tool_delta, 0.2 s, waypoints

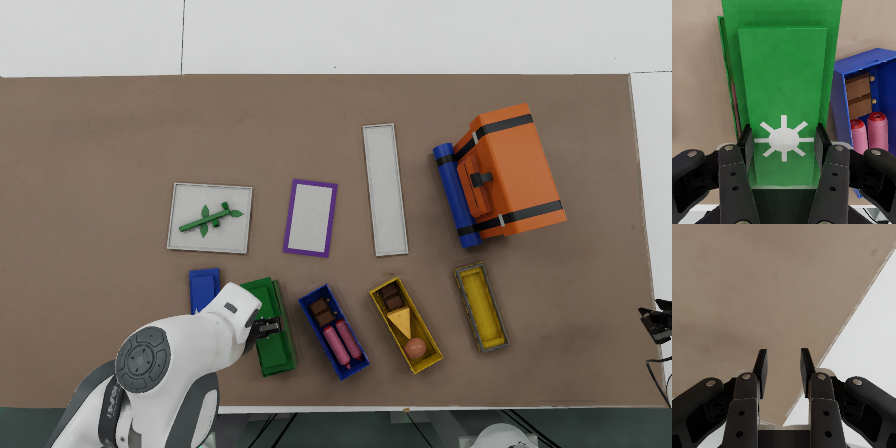R 592 707 -74, 12 99 8, 87 -14 47, 32. L -153 765 -116, 21 98 -4, 95 -19 23, 50. Camera 870, -1 99 12, 100 1 0

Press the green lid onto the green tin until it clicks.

R500500500500500500501 L499497501500500500460
